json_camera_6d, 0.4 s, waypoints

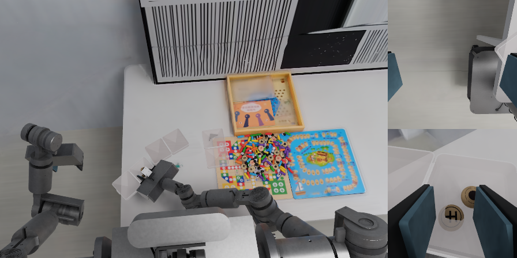R -200 183 1287, -61 -8 79, 58 -73 36, 30. L -446 132 1140, 2 44 90, 100 -5 0, 82. Camera 1255, -2 -46 -89
{"right": {"position": [-0.200, 0.183, 1.287], "rotation": [-0.548, -0.677, -0.492, 0.577, -0.731, 0.364], "gripper": 0.030}, "left": {"position": [-0.446, 0.132, 1.140], "rotation": [-0.044, -0.899, 0.436, 0.999, -0.048, 0.001], "gripper": 0.082}}

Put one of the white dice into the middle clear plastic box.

{"right": {"position": [-0.184, 0.160, 1.249], "rotation": [-0.547, -0.685, -0.481, 0.584, -0.724, 0.366], "gripper": 0.030}, "left": {"position": [-0.446, 0.132, 1.139], "rotation": [-0.043, -0.899, 0.436, 0.999, -0.047, 0.000], "gripper": 0.082}}
